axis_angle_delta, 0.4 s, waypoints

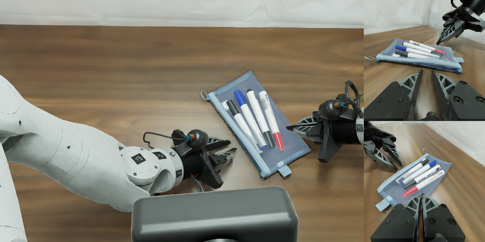R 379 -235 32, 32 63 -70, 89 -46 0, 0. L 353 -99 19, 38 -77 -51, -84 -52 15, 25. Camera -5 27 966, 41 -3 -91, -8 -100 0

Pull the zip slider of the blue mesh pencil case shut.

right position: 0.0 0.0 0.0
left position: 6.0 3.7 1.7; rotation: -0.15 0.73 0.67 35.3; gripper: 2.5
